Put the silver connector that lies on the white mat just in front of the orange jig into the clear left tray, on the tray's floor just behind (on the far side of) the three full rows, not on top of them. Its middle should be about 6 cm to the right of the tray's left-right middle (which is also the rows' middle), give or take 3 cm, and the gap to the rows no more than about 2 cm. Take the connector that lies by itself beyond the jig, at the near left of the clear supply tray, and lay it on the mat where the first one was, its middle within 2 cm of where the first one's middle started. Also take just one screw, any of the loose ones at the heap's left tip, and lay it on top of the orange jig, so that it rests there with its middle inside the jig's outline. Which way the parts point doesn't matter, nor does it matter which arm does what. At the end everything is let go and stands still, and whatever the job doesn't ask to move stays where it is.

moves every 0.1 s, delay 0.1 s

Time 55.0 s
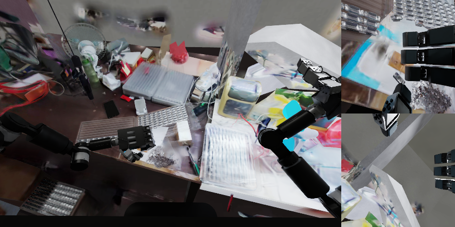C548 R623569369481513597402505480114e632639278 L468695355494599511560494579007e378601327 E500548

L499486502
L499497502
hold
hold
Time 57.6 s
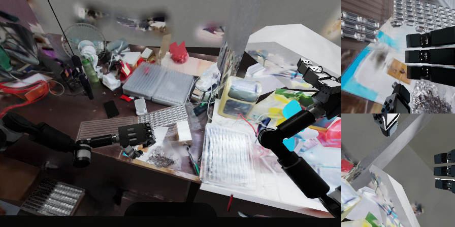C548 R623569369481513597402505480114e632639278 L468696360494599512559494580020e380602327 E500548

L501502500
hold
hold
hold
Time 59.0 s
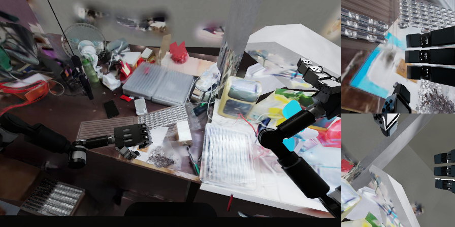C548 R623569369481513597402505480114e632639278 L463697359495599512559493580019e377602326 E500548

L500491500
L499494497
L499498496
L499500496
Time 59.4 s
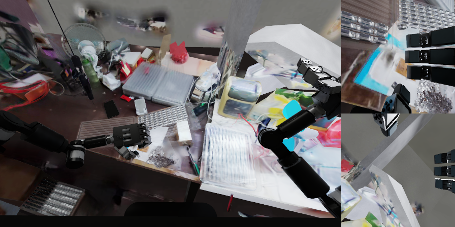C548 R623569369481513597402505480114e632639278 L463695357495599512560493580020e375600326 E500548

L499500496
L500500497
L500500497
L499500497
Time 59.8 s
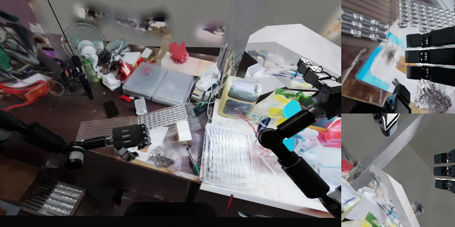C548 R623569369481513597402505480114e632639278 L463695356495599512560493580020e374599326 E500548

L499500497
L499501497
L500501498
L500500498
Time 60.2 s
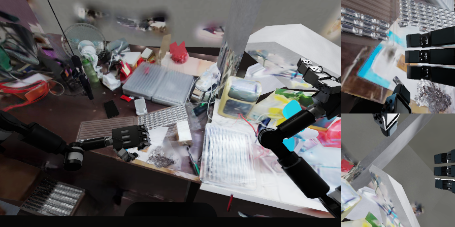C548 R623569369481513597402505480114e632639278 L462694355495599512560493580020e373599326 E500548

L500500498
L499500498
hold
L500501500
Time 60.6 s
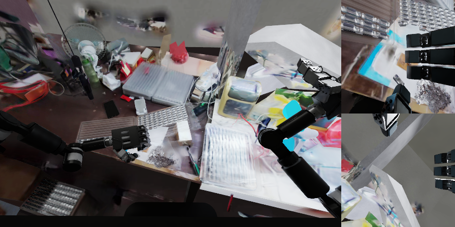C548 R623569369481513597402505480114e632639278 L462694354495599512560493580020e373599326 E500548

L500502500
L500503500
L500503500
L500503500
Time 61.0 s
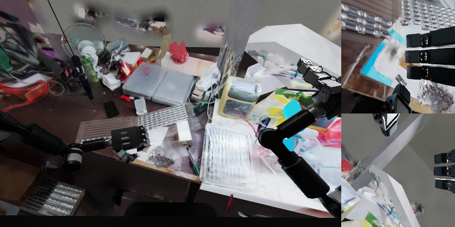C548 R623569369481513597402505480114e632639278 L461696354494599512559494580020e373600326 E500548

hold
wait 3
L501501500
L501503500
L502503500501500500500
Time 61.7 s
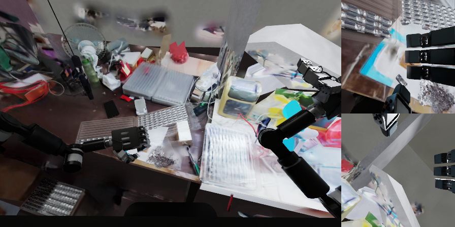C548 R623569369481513597402505480114e632639278 L462696354494599512559494580020e374600326 E500548

L502503500
L502503500
L502503500
L501503500501500500500
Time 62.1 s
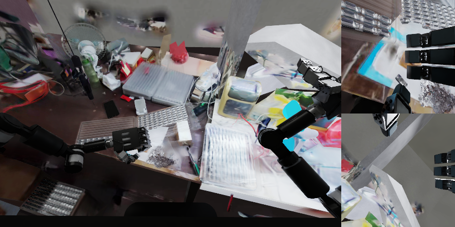C548 R623569369481513597402505480114e632639278 L462697354494599513559493580020e375601325 E500548

L501502500
hold
L501502500
L500503500
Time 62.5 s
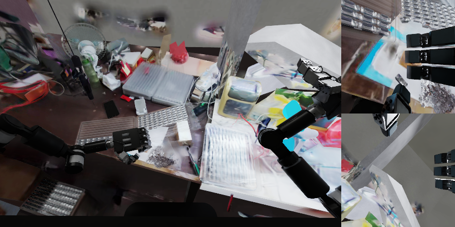C548 R623569369481513597402505480114e632639278 L463698354494599513559493580020e375602325 E500548

L501503500
L501503500
L500503499
L500503500
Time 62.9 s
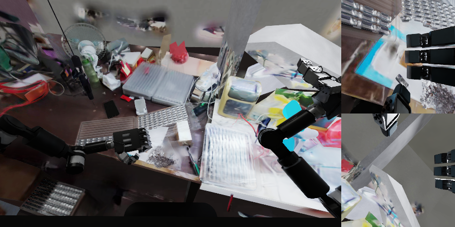C548 R623569369481513597402505480114e632639278 L463699354494599513559493580020e376603325 E500548

L500502500
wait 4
L500501500
L500502500
hold
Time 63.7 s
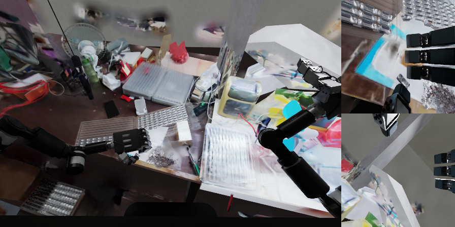C548 R623569369481513597402505480114e632639278 L463700354495599513559492580020e376604325 E500548

hold
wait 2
L500502501500500500489
L500503500500501500489
hold
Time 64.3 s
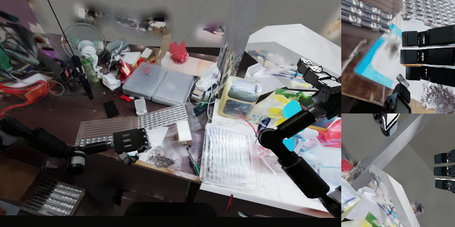C548 R623569369481513597402505480114e632639278 L463700354495599513559493580007e377604324 E500548

hold
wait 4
L500498502
L500496503
L500491502
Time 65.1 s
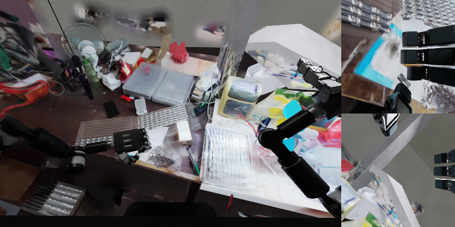C548 R623569369481513597402505480114e632639278 L463700354495599513560493580006e377604325 E500548

L500486501
L499480502
L499476501
L500485500
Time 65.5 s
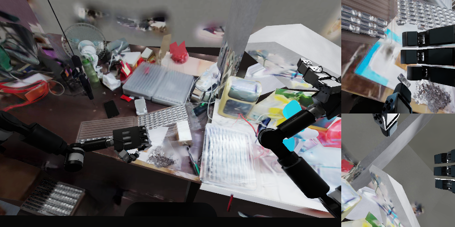C548 R623569369481513597402505480114e632639278 L464693354495599513560492579006e374599326 E500548

L499496501
hold
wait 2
L496501504499496500500
L492501508498492500500
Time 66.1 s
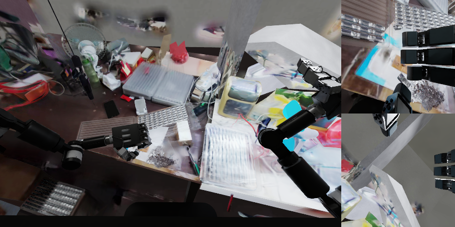C548 R623569368481513597402505480114e632639278 L463690355495599513558492581006e371596327 E500548

L489500510497491501500
L490500509497493501500
L491501509497493500500
L490501509497492500500
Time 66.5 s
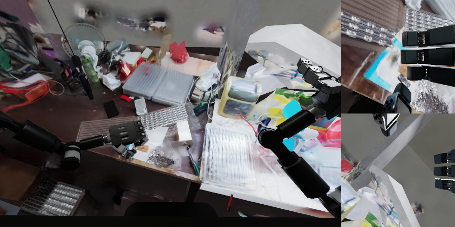C548 R623569369481513597402505480114e632639278 L459691359493599509550496587006e369595326 E500548

L489500510497491501500
L490500509497492501500
L490500509497492500500
L490501509497492500500
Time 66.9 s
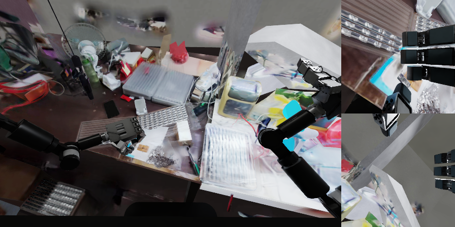C548 R623569369481513597402505480114e632639278 L455690363491600503539500592006e366594326 E500548

L490501510497492501500
L490501509497492501500e501495503
L490500509497492500500e502495503
L490500509497492500500
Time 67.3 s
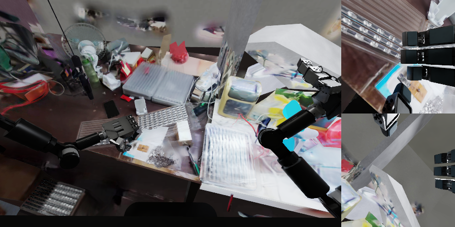C548 R623569369481513597402505480114e632639278 L449691367490599497526506596006e365593326 E500548

L490500510497492501500
L491500509497492501500
L491500509497492500500
L490501509497492500500
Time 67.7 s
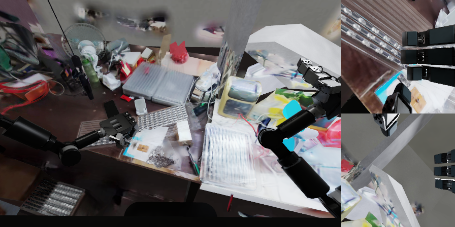C548 R623569369481513597402505480114e632639278 L446691370490599492516509598006e364591326 E500548

L489501510497492500500
L490500509497492501500
L491500509497492501500e504494504
L491500509497492500500e505494505
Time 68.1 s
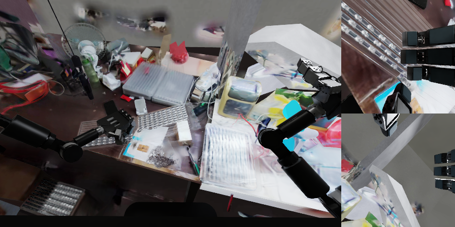C548 R623569369481513597402505480114e632639278 L442691374490599486504514599006e364590326 E500548

L489501510497492501500
L491500509498492500500
L490500509498492500500
L490501509497492501500
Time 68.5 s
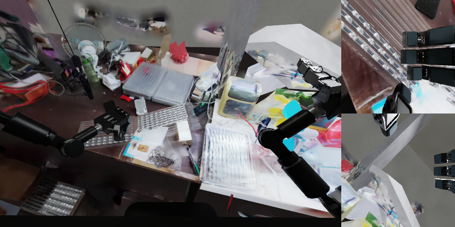C548 R623569369481513597402505480114e632639278 L437691378491598482492517598006e365588327 E500548

L490501509497492501500
L491500509497492500500
L495500505498496500500e505495504
L496500504498496500500e506495504
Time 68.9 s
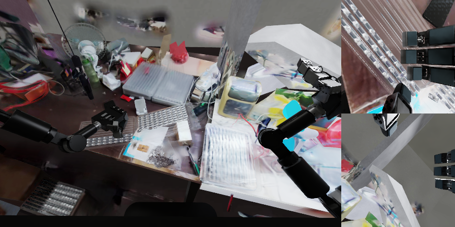C548 R623569369481513597402505480114e632639278 L433691382493597476481522596006e365587328 E500548

L495500506498495500500
L493500507498495500500
L494500506499495500500
L495500505499495500500
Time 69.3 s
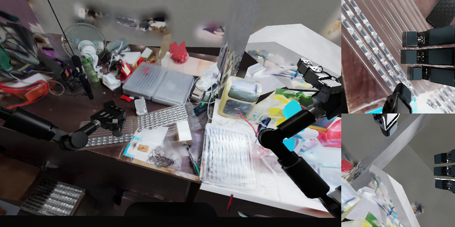C548 R623569369481513597402505480114e632639278 L431691384494596473474524594006e366585329 E500548

L495500505498496500500
L496500504499497500500
L497500503499497501500e506497503
L497501503499497501500e506496503
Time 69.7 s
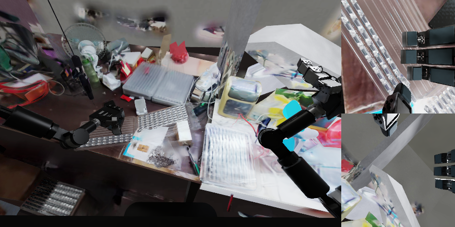C548 R623569369481513597402505480114e632639278 L429691386495596471469526591006e366585329 E500548

L497500504499497500500
L497500503
L497500503499498500500
L498500503
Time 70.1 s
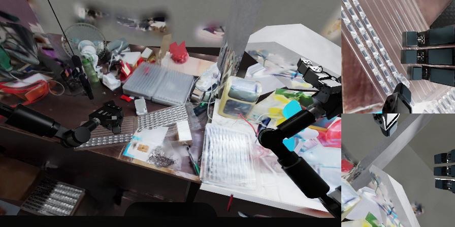C548 R623569369481513597402505480114e632639278 L428691387496595470466527590006e368584330 E500548

L498500503500498500500
L498500502500498500500
L498501501499498500500
L498501502
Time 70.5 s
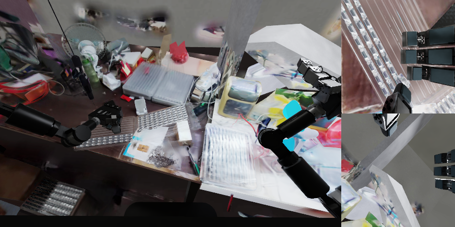C548 R623569369481513597402505480114e632639278 L427691388497595469463528589006e368584330 E500548

L499500502500499500500
L499500502500498500500
L498500502
L498500502499499500500
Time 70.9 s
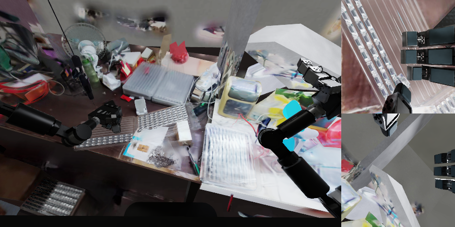C548 R623569369481513597402505480114e632639278 L426691389497595468461528588006e368584330 E500548

L498500502499498500500
L499500502
L499501501
L498501501499499500500
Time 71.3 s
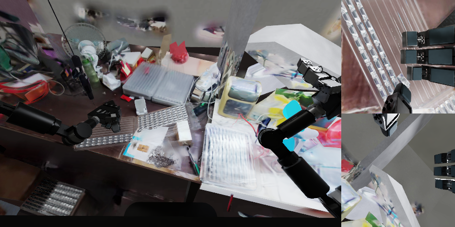C548 R623569369481513597402505480114e632639278 L425691389498595468459529587006e368583330 E500548

L499500501
hold
hold
hold
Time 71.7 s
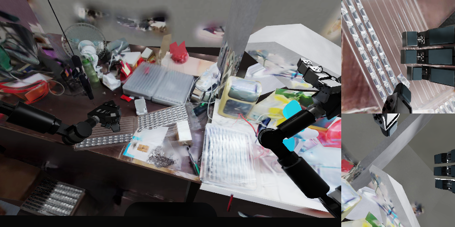C548 R623569369481513597402505480114e632639278 L425691390498594467459529586006e368583330 E500548

L500505501
L500509501
L501509501501501500500
L501509501
L500508501500502500500
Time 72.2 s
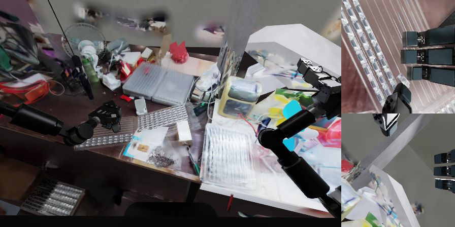C548 R623569369481513597402505480114e632639278 L425694391498595468459529587006e370585330 E500548

L500506500
L500505501e508501502
L501506500e508501502
L501506500
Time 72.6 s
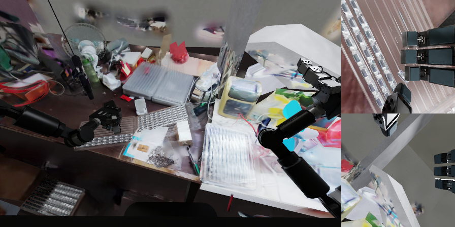C548 R623569369481513597402505480114e632639278 L425697390498594467461529587006e372587330 E500548

L500505500
L500504500
L500504500
L500503500
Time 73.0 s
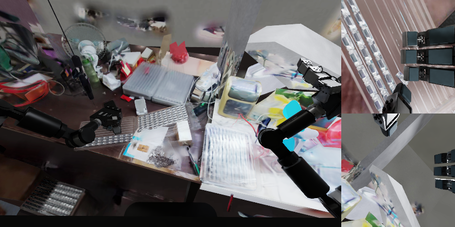C548 R623569369481513597402505480114e632639278 L425698391498595468460529587006e373588331 E500548

L500503500
L501503500
L501503500
L500503500
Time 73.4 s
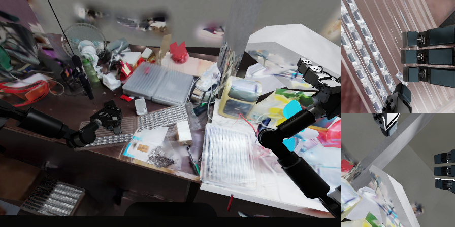C548 R623569369481513597402505480114e632639278 L425699391498595468460529587006e373589330 E500548

L500502500
L500502500
L500500501500501501515
L499499502500501501515
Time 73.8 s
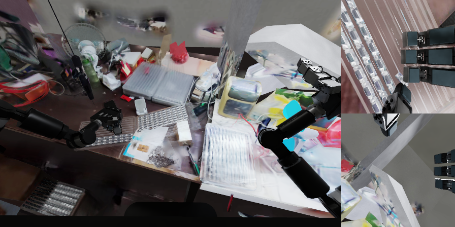C548 R623569369481513597402505480114e632639278 L425700391498595468461529587010e374589330 E500548

L499498502
L500497500
hold
hold
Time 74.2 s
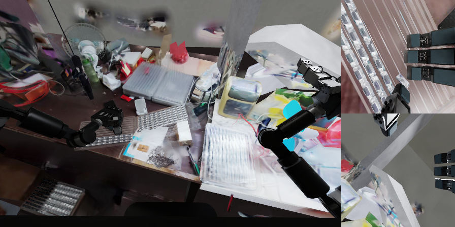C548 R623569369481513597402505480114e632639278 L426699391497595468461529588020e373588331 E500548

hold
hold
L500485500
L501470499
L505477498501500500500
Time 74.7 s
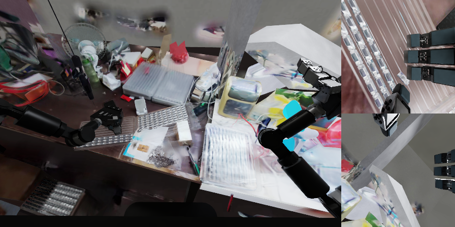C548 R623569369481513597402505480114e632639278 L426693391496594467462529588020e372586331 E500548

L509492494502501500500
L511498491503502500500
L511499491503503501500
L511499491502503501500
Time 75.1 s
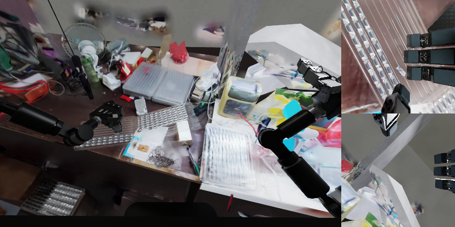C548 R623569369481513597402505480114e632639278 L429690389495596471463525589020e371583331 E500548

L511498491502502501500
L511498492502502501500
L509499494e499506498
L508500494502502500500e499507498
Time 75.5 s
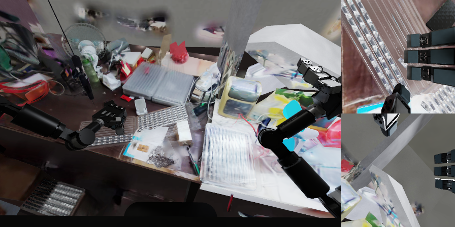C548 R623569369481513597402505480114e632639278 L434690385493596474466522591020e373584331 E500548

L511500491503502500500
L511501491503502501500
L512500491503503501500
L511500491503503501500
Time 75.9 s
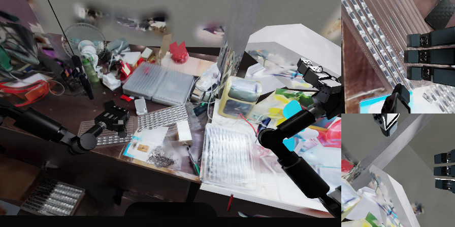C548 R623569369481513597402505480114e632639278 L437690382491597478468518593020e374587331 E500548

L511500491502502501500
L511500491502502501500
L511500492503503500500
L511501491503503500500
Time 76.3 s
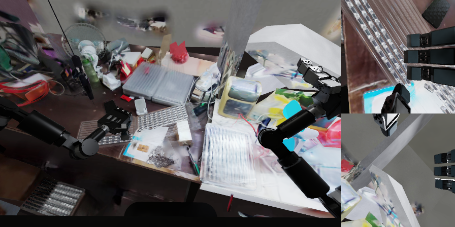C548 R623569369481513597402505480114e632639278 L442689378489598483472514595020e377589331 E500548

L511501491502502501500
L511500491502502501500
L511500491503502501500
L511500491503503501500
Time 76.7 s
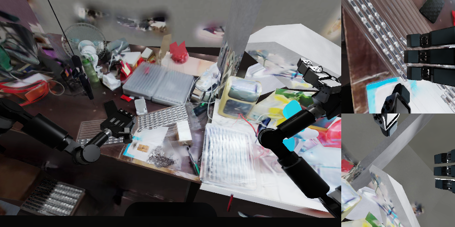C548 R623569369481513597402505480114e632639278 L446690374487598486474510596020e379591331 E500548

L512500491503503501500
L512500491503502501500
L511501491502502500500
L511500491502503500500
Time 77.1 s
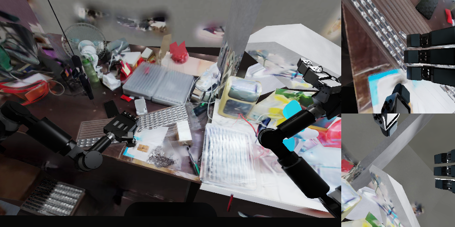C548 R623569369481513597402505480114e632639278 L451690370485599491478506597020e383594331 E500548

L511500491503503501500
L511500491503502501500
L511501491502502501500
L512501491502503501500
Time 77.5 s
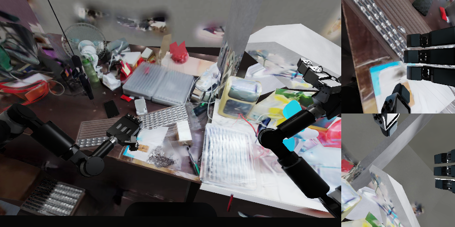C548 R623569369481513597402505480114e632639278 L456690366484599496482501598020e387597330 E500548

L511500491503503501500
L511500491503502501500
L511500492502502500500
L511500491502503500500
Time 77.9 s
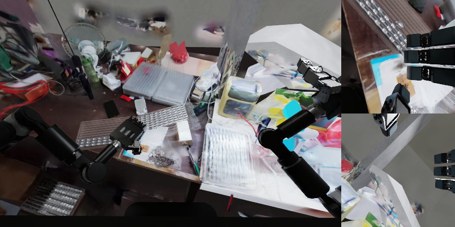C548 R623569369481513597402505480114e632639278 L461690362482598500486497599020e390599329 E500548

L511500491503503501500
L512500491503502501500
L512500490503502501500
L511501491502503501500e504508496
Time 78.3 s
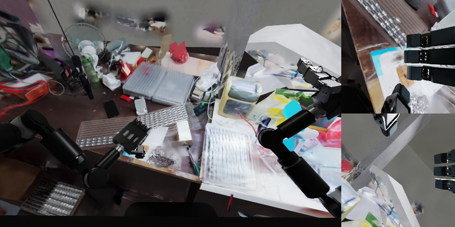C548 R623569369481513597402505480114e632639278 L465689359481598504489493599020e393602329 E500548

L511501491502503501500e504508496
L511500491503502501500
L511500491503502500500
L507500495
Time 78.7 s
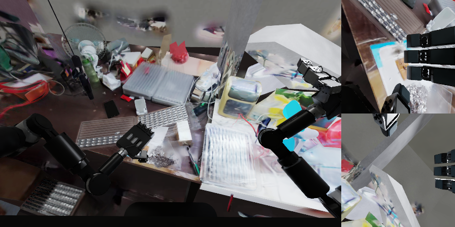C548 R623569369481513597402505480114e632639278 L470689355480598509493489599020e396604327 E500548

L506500495501502501500
L507500495
L508500494502501500500
L507501494502502500500
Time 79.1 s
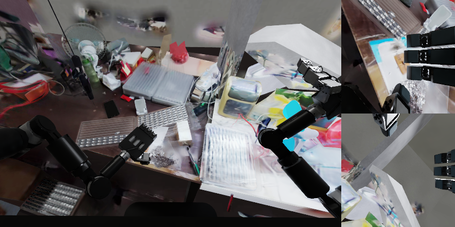C548 R623569369481513597402505480114e632639278 L472689353479597512495487599020e399606326 E500548

L506501495
L505500496501501501500
L505500496
L505500496501501500500
